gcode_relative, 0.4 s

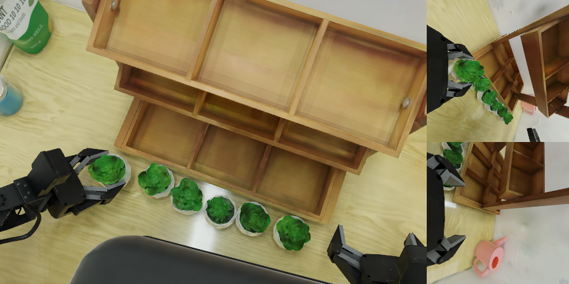R 256 -224 146, 79 14 -59, 15 -99 -3, 107. L 240 232 88, 57 -55 -61, -70 -72 0, 57. Camera 154 16 906, 22 6 -97, 26 -97 0

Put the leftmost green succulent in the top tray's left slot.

T2 G91 G1 X52.8 Y-7.7 Z128.0 A-11.9 B-7.2 C0.6 S45.1
